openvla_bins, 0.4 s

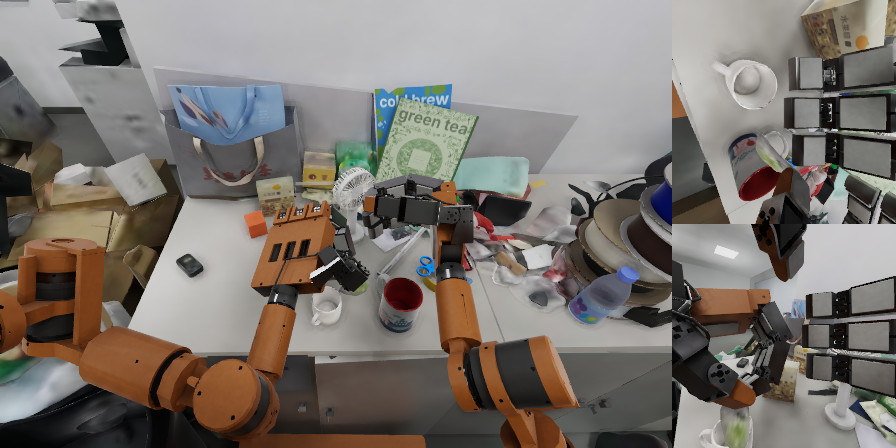R 58 -34 558, -100 -3 4, -4 -13 -99, 36, tips -133 -56 129, -136 -96 128, -111 -123 126, -91 -149 113. L 35 88 622, 53 65 55, -45 -33 83, 7, tips -135 68 120, -110 81 111, -81 101 110, -58 126 100. Base. Head 0 46. Camera 656, 1 -69 -72

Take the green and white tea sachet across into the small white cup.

128 128 128 128 128 128 78 128 128 128 128 128 128 128 128 128 128 128 128 109 139 143 152 84 195 14 128 128 128 128 128 128 128 128 128 128 128 128 128 128 128 128 128
